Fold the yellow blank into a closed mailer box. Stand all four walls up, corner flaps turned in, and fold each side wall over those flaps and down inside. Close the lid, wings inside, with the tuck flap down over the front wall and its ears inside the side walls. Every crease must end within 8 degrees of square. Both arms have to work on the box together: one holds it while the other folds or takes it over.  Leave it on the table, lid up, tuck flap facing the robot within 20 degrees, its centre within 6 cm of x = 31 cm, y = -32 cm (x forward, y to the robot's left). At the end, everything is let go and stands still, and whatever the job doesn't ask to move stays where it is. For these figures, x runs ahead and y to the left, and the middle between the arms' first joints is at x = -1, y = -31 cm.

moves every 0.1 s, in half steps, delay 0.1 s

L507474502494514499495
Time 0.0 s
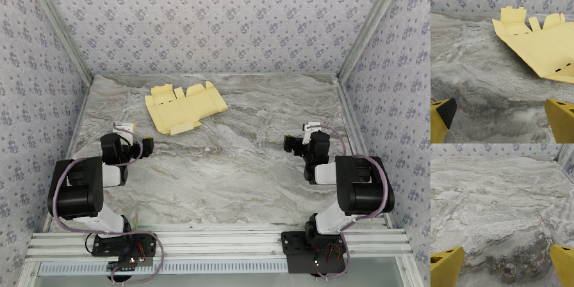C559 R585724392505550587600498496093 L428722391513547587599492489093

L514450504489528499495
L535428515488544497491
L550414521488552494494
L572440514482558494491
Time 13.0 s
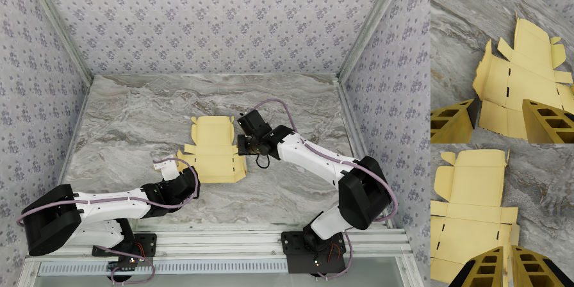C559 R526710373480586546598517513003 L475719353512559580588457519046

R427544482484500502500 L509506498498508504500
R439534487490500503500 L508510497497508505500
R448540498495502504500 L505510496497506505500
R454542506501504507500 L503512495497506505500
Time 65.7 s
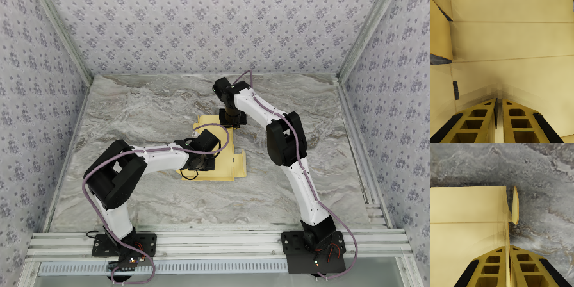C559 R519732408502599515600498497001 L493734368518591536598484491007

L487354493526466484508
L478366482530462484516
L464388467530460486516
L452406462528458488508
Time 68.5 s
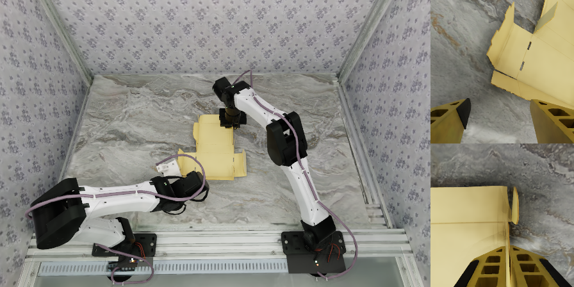C559 R519732408503599516600498497001 L475723346504578563588468534062

L502494503
L504496502
L503498500
L503498500
L503498500
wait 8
L506502508497502500500
L510506515496506501500
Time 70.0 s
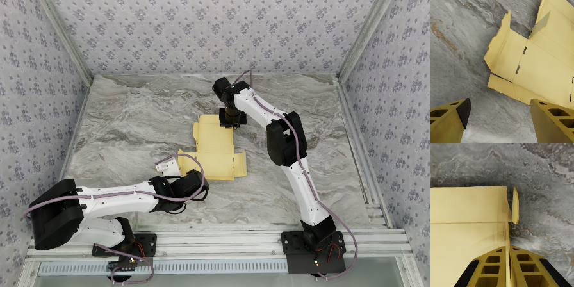C559 R519732408503599516600498497001 L476722346505576565587465534062

L511522524496506501500
L508538529495506504500
L508554529494506505500
L505560529494506505500
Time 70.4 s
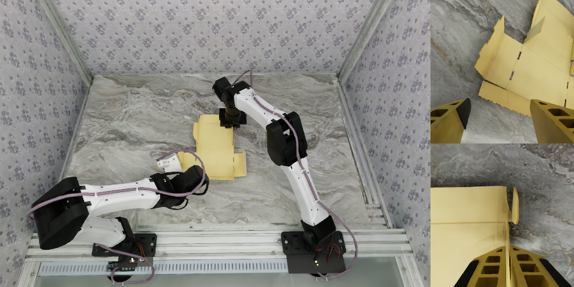C559 R519732408503599516600498497001 L477722351506575565587464534062

L502550516494506505500
L498540504494508505500
L494534492494508505500
L488536489493506508500
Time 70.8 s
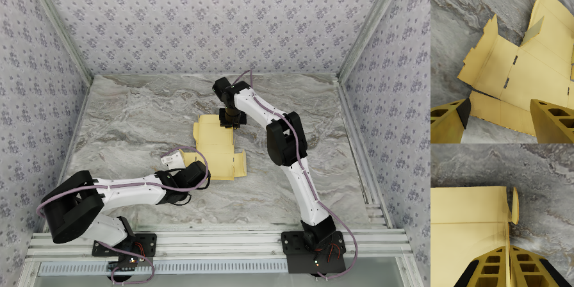C559 R519732408503599516600498497001 L479725355507575566586462533062

L492536486491510515480
L499536486491514520480
L501530489493520526481
L505520493495526529492
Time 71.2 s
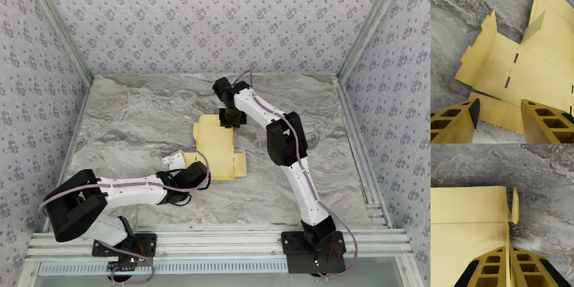C559 R519732408503599516600498497001 L479727355507576565589465531041

L509508498498530532488
L513504500497534535492
L512506496497532535488
L505512491496532537493
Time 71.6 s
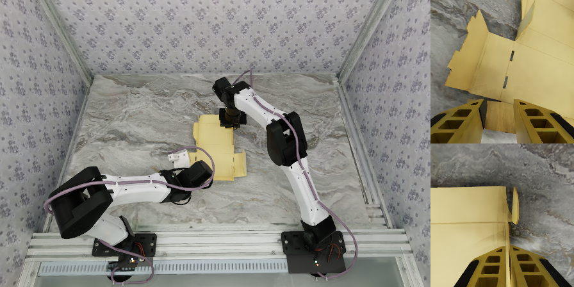C559 R519732408503599516600498497001 L481727356506576565595475520026

L503514488496530537489
L501514489496530537493
L508506497497530538490
L510500503500532541493
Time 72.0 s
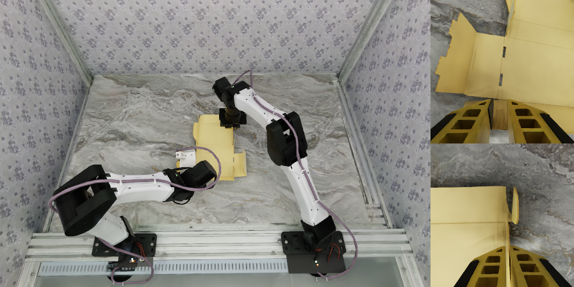C559 R519732408503599516600498497001 L483727355505577563599489505010

L507500502499524534490
L497504500500516526495
L488510494499510521500
L488510494498506517500
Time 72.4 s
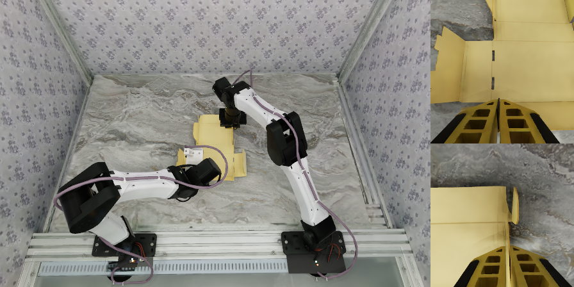C559 R519732408503599516600498497001 L485726356505577563600496496000

L488510494498504514500
L486510498492500512500
L487508500486498508500
L491506505477498506500
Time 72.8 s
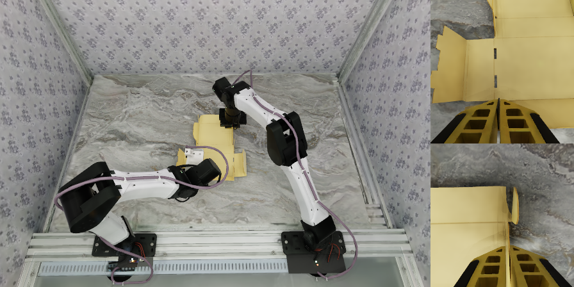C559 R519732408503599516600498497001 L485727356503578562600501494000

L494506505470498504500
L494510502461500503500
L493516495454502503500
L495520491448504503500
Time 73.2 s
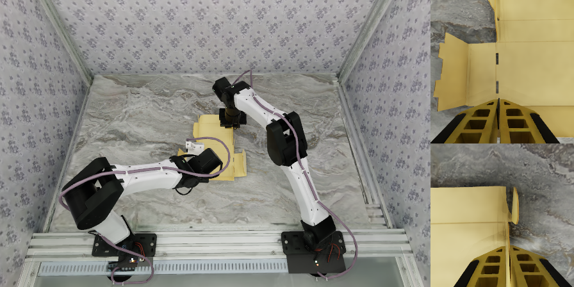C559 R519732408503599516600498497001 L484725359500585552600502496000

L496522488446504502500
L496522485444504501500
L495522481443504502500
L494520479442504500500
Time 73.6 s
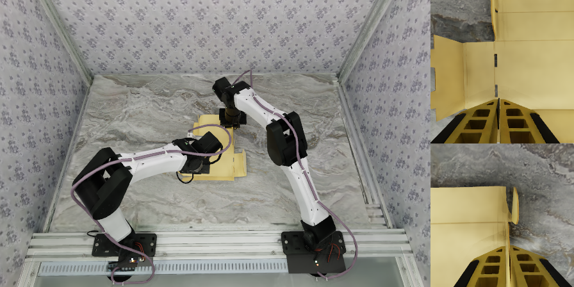C559 R519732408503599516600498497001 L485726362500593537600502496000

L494520477442504500500
L493520475442504500500
L492518473442502500500
L493516472444502501500
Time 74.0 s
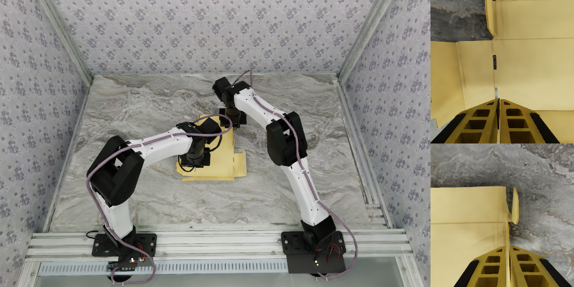C559 R519732408503599516600498497001 L485727364499599516600502495000

L492514471446502499500
L491512466450502499500
L491510466453500499500
L493508465463500499500
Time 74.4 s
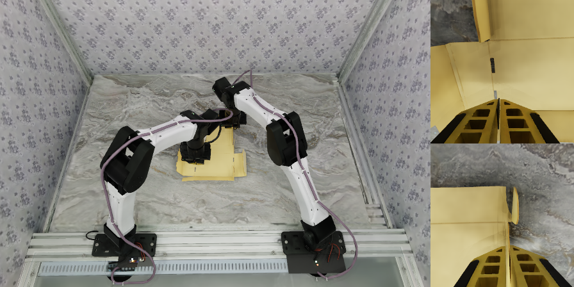C559 R519732408503599516600498497001 L485729366498600497600502494000

L494506467472498500500
L494504467479498499500
L495504471480496498500
L496504475483496498500
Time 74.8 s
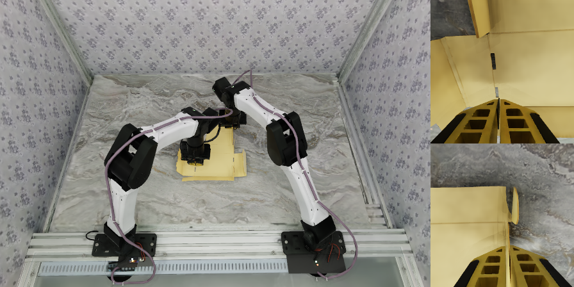C559 R519732408503599516600498497001 L485729364497600492600502493000

L496504475483496498500
L495504481486498498524
L497504487489498499524
L499502493494498499517
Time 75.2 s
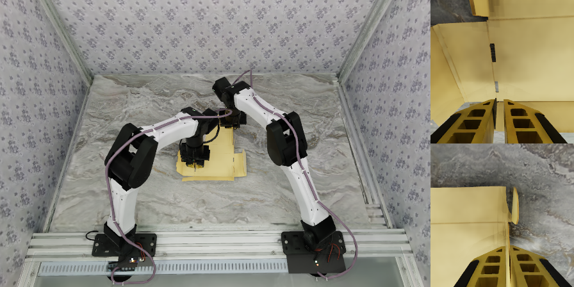C559 R519732408503599516600498497001 L484730362498599485600501494023

hold
hold
hold
L500492503
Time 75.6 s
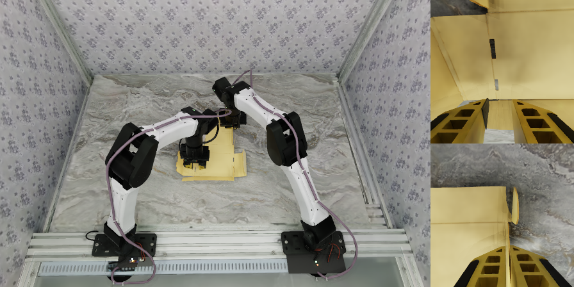C559 R519732408503599516600498497001 L484730361498599484600501494023

L499484506
L500448510
L498416514
L497430510
L490458497
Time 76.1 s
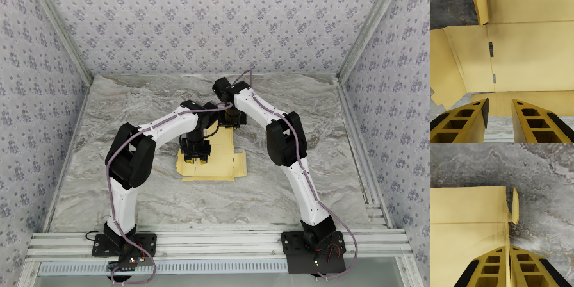C559 R519732408503599516600498497001 L486720365500599486600499495023

L493476491510502500495
L503472500525502493495
L518472514540502486492
L534470529553502481495
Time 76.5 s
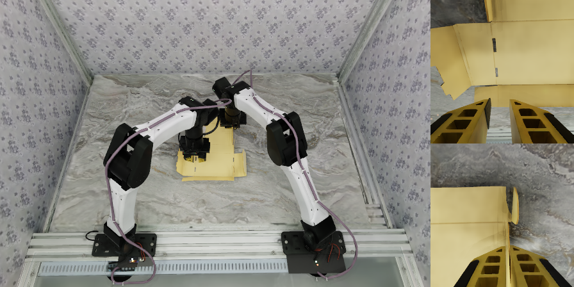C559 R519732408503599516600498497001 L485720363500599486600499495018

L548478541561502477493
L550492547565500476495
L547502552565498476494
L546502558569496474500
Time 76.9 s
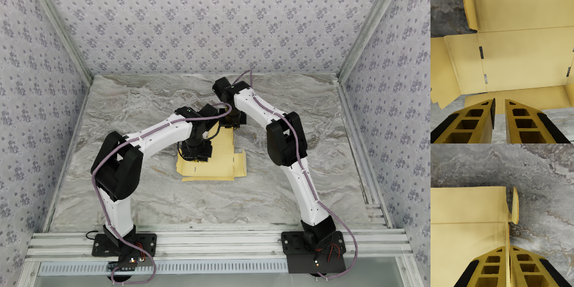C559 R519732408503599516600498497001 L489721363509599506599492491006

L546500558569496474493
L544498559569494471500
L542496556557494475500
L538492554545494480500
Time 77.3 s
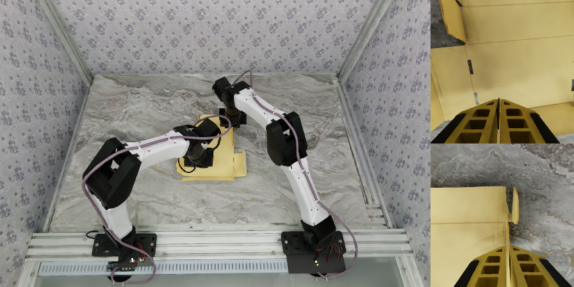C559 R519732408503599516600498497001 L491728365514596522599488488000

L534482549538494483500
L525488539530494486500
L516498526524494491500
L512502521519494492500
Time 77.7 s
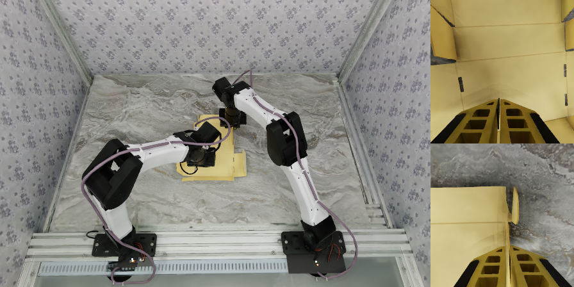C559 R519732408503599516600498497001 L494729369520593532598484487000

L512506521518496494500
L512508518516496495500
L511514517515496496500
L508512517515496496500
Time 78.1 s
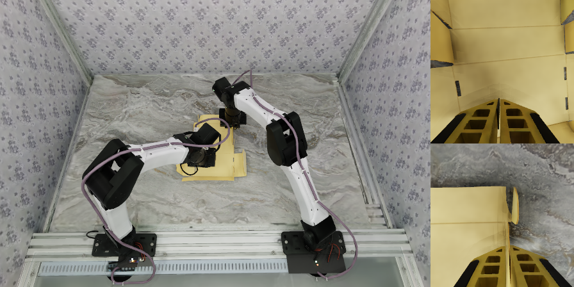C559 R519732408503599516600497497001 L495730369521592533598483487000

L507508515515496496500
L507502515515496496500
L508498517515496496500
L510498515515496496500
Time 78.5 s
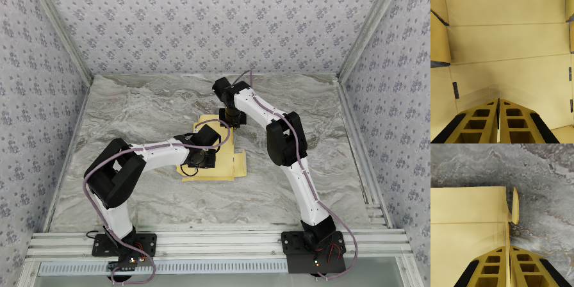C559 R519732408503599516600497497001 L495732369521592534598482487000

L507498515513496497500
L508496514513496497500
L508494514510496497500
L509494511508498497500
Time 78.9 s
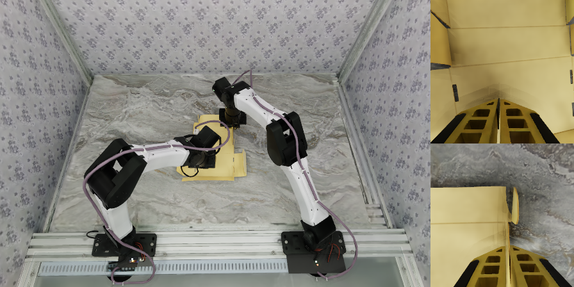C559 R519732408503599516600497497001 L495732370521591537598483488000

L503494508
L502498503
hold
hold
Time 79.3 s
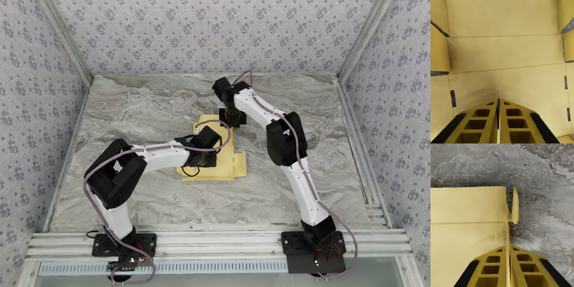C559 R519732408503599516600497497001 L496732371522589540598482488000

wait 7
L498478497
L496454495
L493432491497488490514
L493408491497476477507
L491388489498466466505
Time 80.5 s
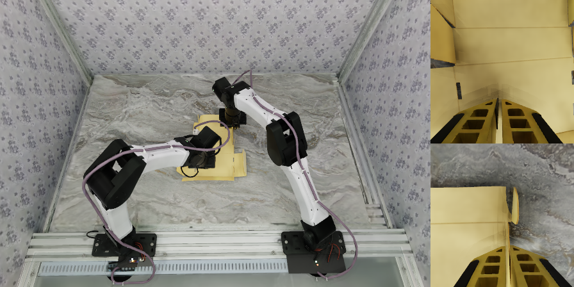C559 R519732408503599516600497497001 L494731369519591537598483491006

L488390484496462460500
L479408471490462459505
L466428461485460458505
L455448449482460461506
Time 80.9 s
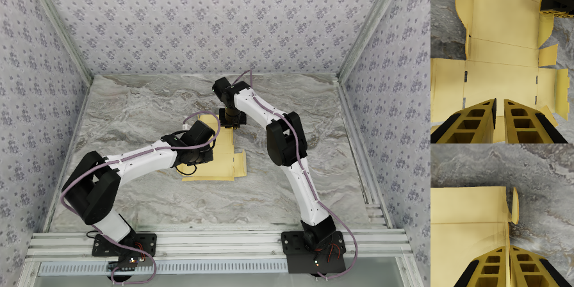C559 R519732408503599516600497497001 L493716368528586543594466507008

L452458446480460459500
L452466443482460458506
L451474445484460457500
L454486445486460457506
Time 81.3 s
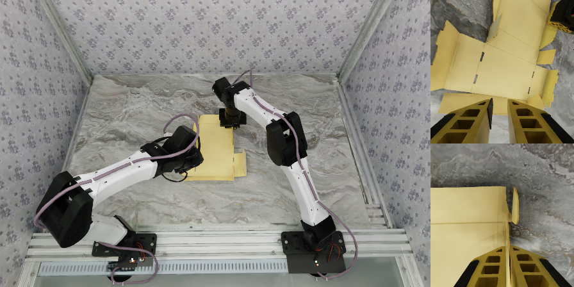C559 R519732408503599516600497497001 L483712358534583544582451530017

L457492450486460457500
L465502456488460456506
L470504465491458453500
L486496483496470463500
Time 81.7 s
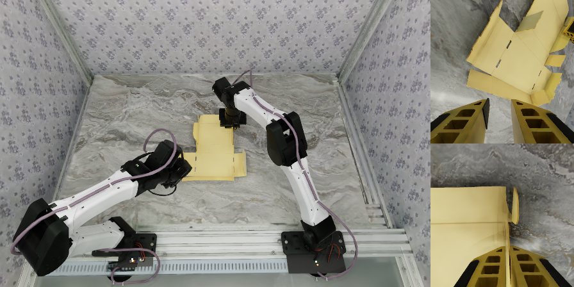C559 R519732408503599516600497497001 L474716349537581545565443550024

L494498489497472461500
L502498499499476463500
L498506494500476464500
L503492500502482470500
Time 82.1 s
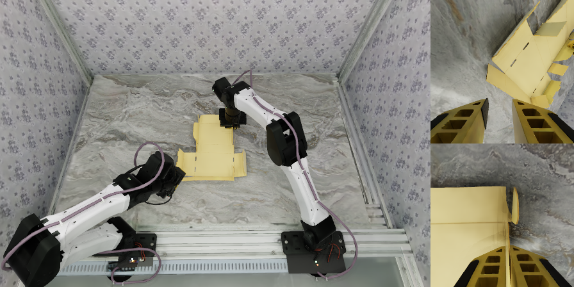C559 R519732408503599516600497497001 L471721345539579547551439561024

L511488507503486472507
L512486511504488473507
L510492510504488476500
L509492508504488476500
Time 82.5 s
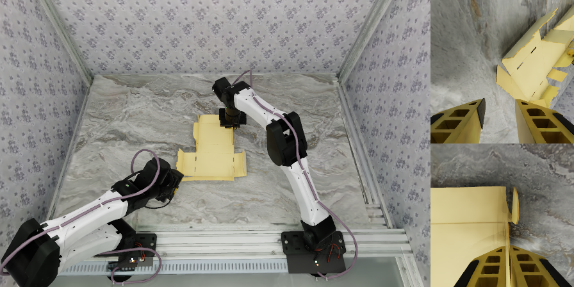C559 R519732408503599516600497497001 L470724345541577548542437565030

L513488510507488477500
L513488510507490477500
L512488511507490477500
L512482511508494481500
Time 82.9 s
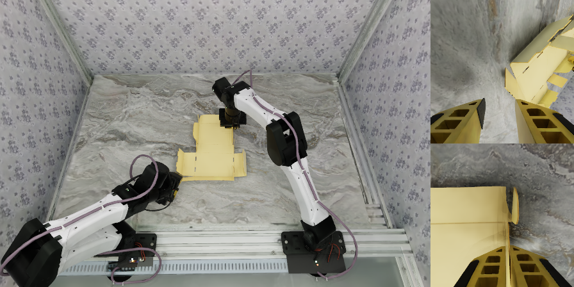C559 R519732408503599516600497497001 L470727344542576550535436569030

L514476512508496484500
L516470513509500485500
L513472513508500488500
L512474511508500488500
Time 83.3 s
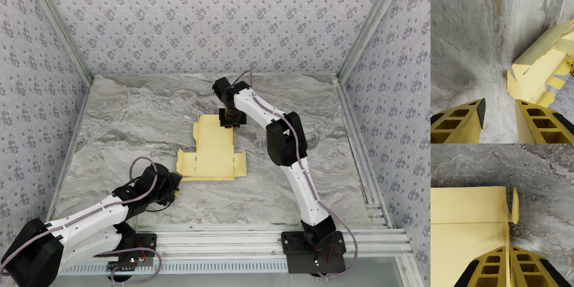C559 R519732408503599516600497497001 L470727344543575551532435569030

L512474508507502489500
L511476507507502489500
L507484505505502493500
L505492503
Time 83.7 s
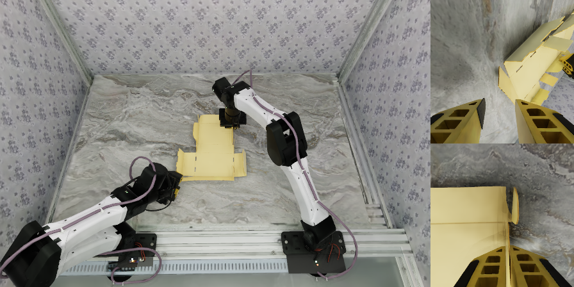C559 R519732408503599516600497497001 L471725345546571553529432567030

L502498503
hold
hold
hold
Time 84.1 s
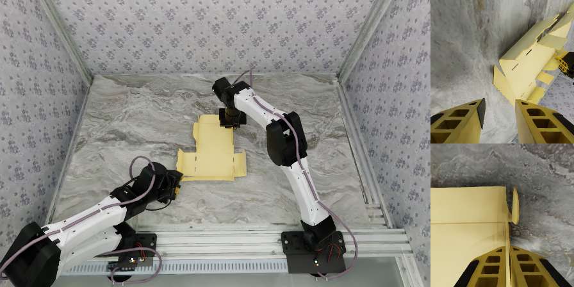C559 R519732408503599516600497497001 L472724346547570553529431566030

hold
L502508506
L506514513497500502500
L513522520
L519526523
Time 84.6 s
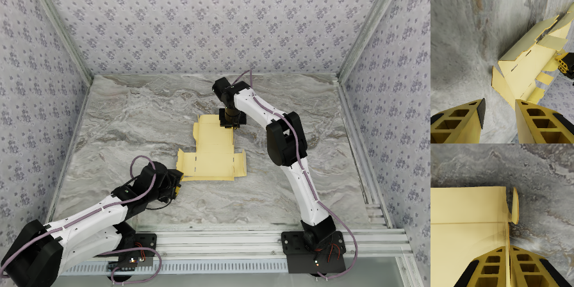C559 R519732408503599516600497497001 L472726347546572552529432568030

L525520529
L528514532506502495500
L523502525508502494500
L516494518508502494500
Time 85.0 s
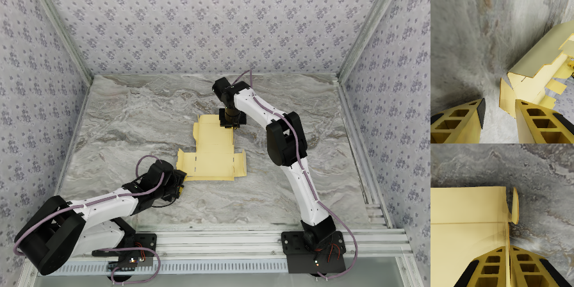C559 R519732408503599516600497497001 L474732349545574550530435569030

L512488511508502497500
L505496506
hold
hold
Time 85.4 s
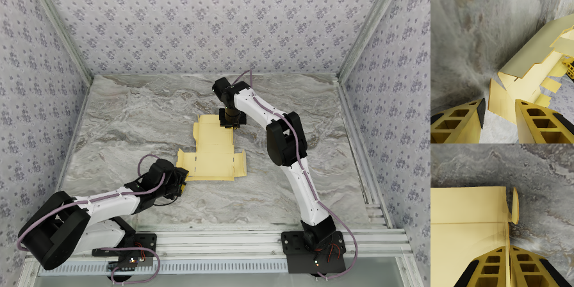C559 R519732408503599516600497497001 L476730351547571553528432567030

L499494508
L497488512
L500484516502506516495
L504482515504514530495
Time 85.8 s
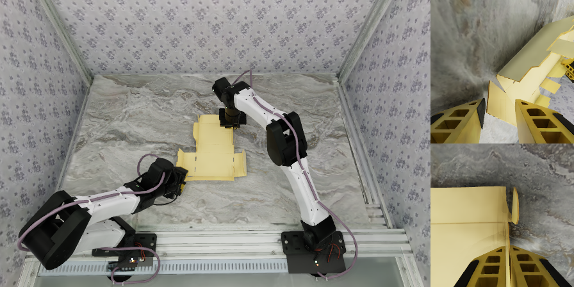C559 R519732408503599516600497497001 L475730352546571553529431567030

L507486512505520542494
L501496504505522552500
L493506498508522558500
L489506499509520559500
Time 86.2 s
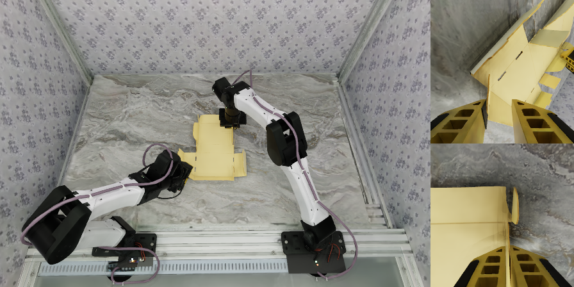C559 R519732408503599516600497497001 L479726355542575551545434560023

L486504501512520560495
L487502503514520560495
L487500503516520559495
L487500503517522560500
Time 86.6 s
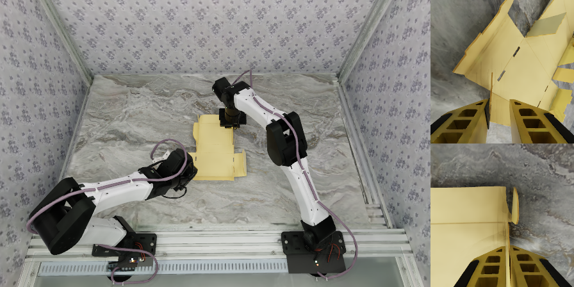C559 R519732408503599516600497497001 L481726355529580552568445547018

L487498506519522559500
L487496506520522558500
L487496506523522558495
L487494506523524558495
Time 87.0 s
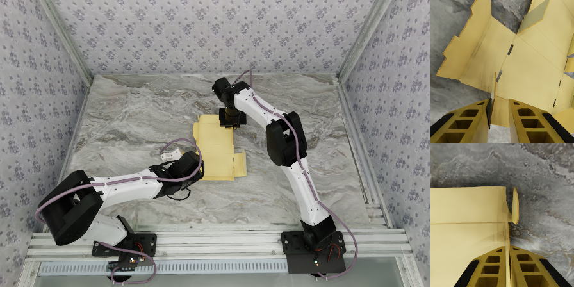C559 R519732408503599516600497497001 L482726355520581555583456535016

L488494507525524557500
L488492507525526554500
L489492506525526554500
L492490506527528553500
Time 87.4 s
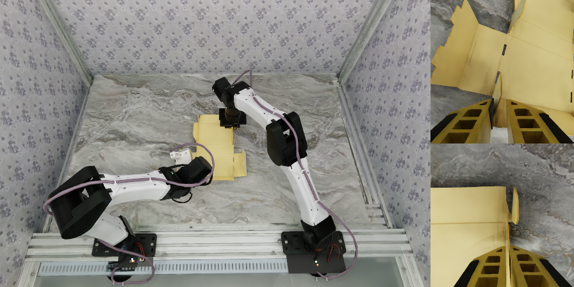C559 R519732408503599516600497497001 L483727355511579560595473518012

L495490507528530552500
L496488508530530550500
L493486511525522539494
L489488512520514528494
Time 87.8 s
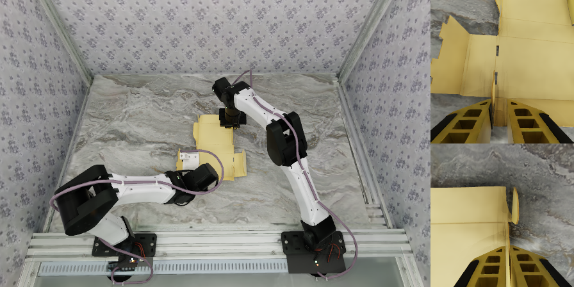C559 R519732408503599516600497497001 L485727355506574567600494497008

L485490510513504520500
L488492504510502513500
L488494504510498510496
L488494504509498508500
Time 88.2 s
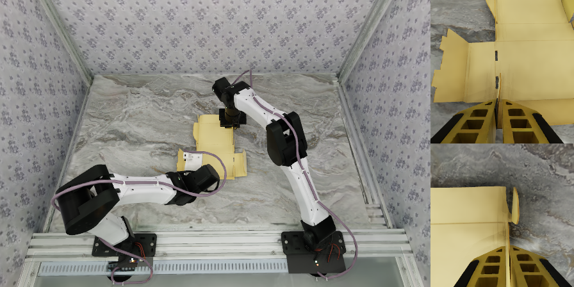C559 R519732408503599516600497498001 L484727355505572569600499494002

L491496502507498505500
L491498502505498503500
L493498501
L493498501
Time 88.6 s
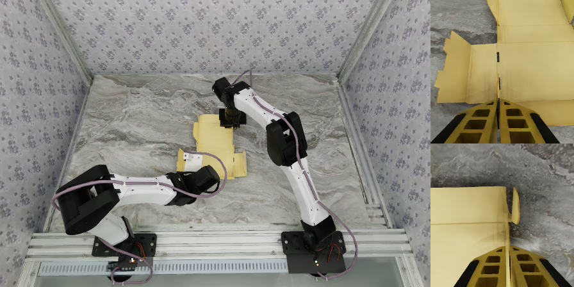C559 R519732408503599516600497497001 L484726356504571571600501494000

L494500502
L496500501
hold
hold
